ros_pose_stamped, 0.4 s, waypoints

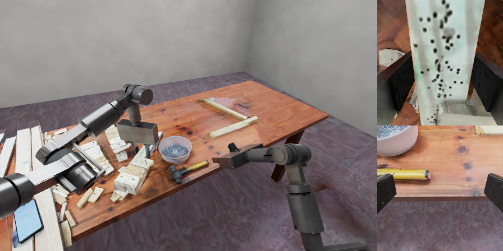R 643 -157 111, 65 37 -67, 49 -87 -1, 94. L 658 215 104, -4 -2 -100, -26 -96 3, 47. Base. Camera 57 4 702, 81 0 -58, 0 -100 0
right_pose: {position: {x: 0.6428, y: -0.1569, z: 0.1110}, orientation: {x: -0.884, y: -0.230, z: -0.393, w: 0.108}}
right_gripper: {position: 0.0940}
left_pose: {position: {x: 0.6579, y: 0.2146, z: 0.1042}, orientation: {x: 0.991, y: -0.134, z: -0.017, w: 0.011}}
left_gripper: {position: 0.0470}
base: {forward: 0.0000, left: 0.0000, turn_left: 0.000}

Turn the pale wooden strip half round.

right_pose: {position: {x: 0.6428, y: -0.1571, z: 0.1110}, orientation: {x: -0.884, y: -0.229, z: -0.393, w: 0.108}}
left_pose: {position: {x: 0.6437, y: 0.1993, z: 0.1043}, orientation: {x: 0.893, y: -0.450, z: -0.019, w: 0.008}}
left_gripper: {position: 0.0018}
base: {forward: -0.0001, left: 0.0000, turn_left: 0.000}
